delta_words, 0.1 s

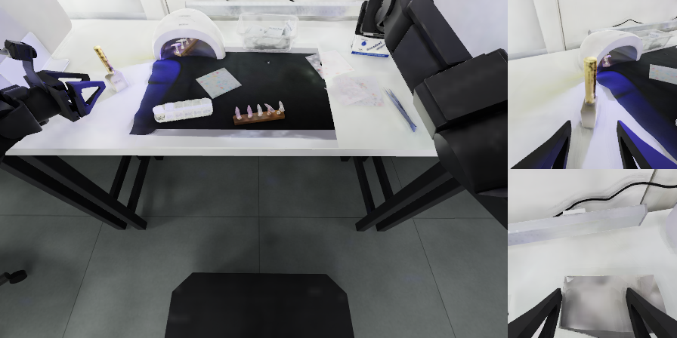R 317 321 623, 13 60 79, 99 1 -17, 66. L -353 334 413, 47 23 85, 88 0 -48, 47. Base. Camera 390, 0 86 50, 100 -1 0

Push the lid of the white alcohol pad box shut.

R right 3 down 3 near 1 tipnear 1 cw 1 open 1 L right 0 tipaway 0 open 1 B500500501
